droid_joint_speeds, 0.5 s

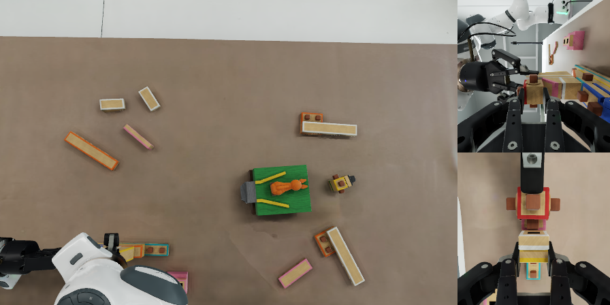R joints 33 27 35 -93 -13 129 -18, 307 254 145, 0 26 -97, 100 -2 0, 32. L joints 11 3 19 -151 -58 73 -110, 307 331 143, -3 -100 0, 0 0 -100, 31. Camera 452 1 864, 15 -2 -99, 0 -100 2

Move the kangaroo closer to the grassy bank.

[0.00, 0.00, 0.00, 0.00, 0.00, 0.00, 0.00, 1.00, -0.01, -0.01, 0.00, -0.01, -0.01, 0.01, -0.01, 1.00]
